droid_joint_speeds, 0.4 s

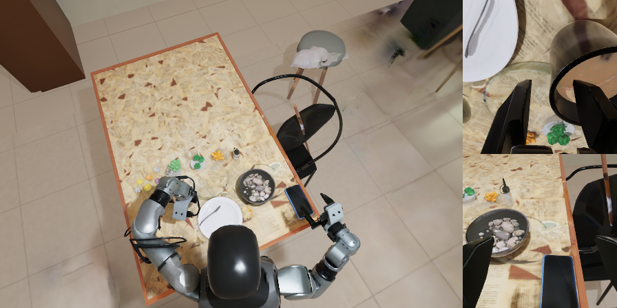R joints -9 -21 -57 -34 5 54 80, 243 -268 199, 86 42 -29, 42 -91 -7, 82. L joints -101 61 -94 21 47 -67 -31, 299 173 91, 10 -3 -99, 26 97 0, 35. Camera 17 18 1082, 43 -1 -90, -3 -100 0

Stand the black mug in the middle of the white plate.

[0.00, 0.00, 0.00, 0.00, 0.00, 0.00, 0.00, 0.00, 0.03, -0.02, 0.00, 0.02, 0.05, 0.02, 0.04, 0.57]
